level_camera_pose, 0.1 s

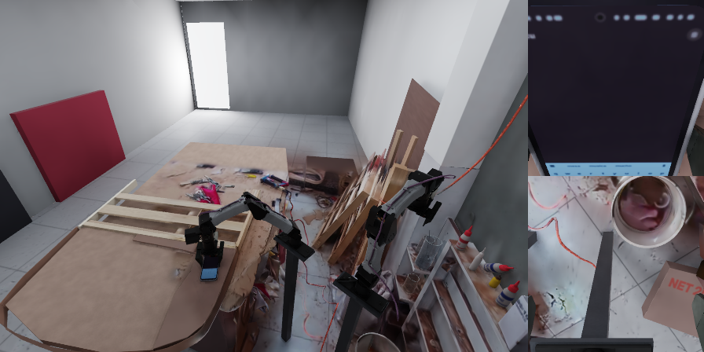R 676 714 853, 35 88 33, 68 0 -73, 87. L -268 995 833, 1 100 4, 100 -1 6, 83. Camera 1064, 0 50 86, 100 0 0
R669679463535588533568500427087 L433749458501600504600499506083

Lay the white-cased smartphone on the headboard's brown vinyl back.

L434750456502600501600498505042
